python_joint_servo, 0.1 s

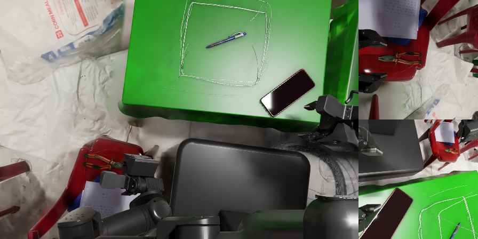R joints -1 -50 29 -140 -15 70 48, 278 -123 132, 2 54 -84, 94 -29 -16, 84. L joints 16 70 -71 -118 118 -73 52, 112 469 -37, 13 54 -83, 98 -18 3, 49. Camera 228 262 1165, 6 0 -100, 0 -100 0
right.servo_j([-0.022, -0.877, 0.500, -2.449, -0.264, 1.230, 0.830])
right.gripper.move(0.084)
left.servo_j([0.281, 1.224, -1.233, -2.059, 2.060, -1.278, 0.913])
left.gripper.move(0.049)

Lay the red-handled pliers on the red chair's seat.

finish()
